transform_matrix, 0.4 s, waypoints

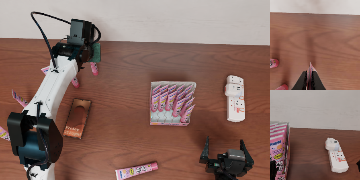R 242 -267 196, 99 -12 -6, -11 -98 15, 96. L 576 191 176, 61 1 -79, 2 -100 0, 5. Camera 75 -4 878, 44 2 -90, 4 -100 0
right matrix: 0.080 -0.111 0.991 0.242 0.142 -0.982 -0.121 -0.267 0.987 0.150 -0.063 0.196; gripper: 0.096
left matrix: 0.793 0.017 0.609 0.576 0.011 -1.000 0.014 0.191 0.609 -0.004 -0.793 0.176; gripper: 0.005

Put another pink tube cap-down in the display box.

right matrix: 0.078 -0.110 0.991 0.242 0.141 -0.983 -0.120 -0.267 0.987 0.150 -0.061 0.196
left matrix: 0.765 -0.044 0.642 0.557 -0.036 -0.999 -0.024 0.170 0.643 -0.005 -0.766 0.204; gripper: 0.000
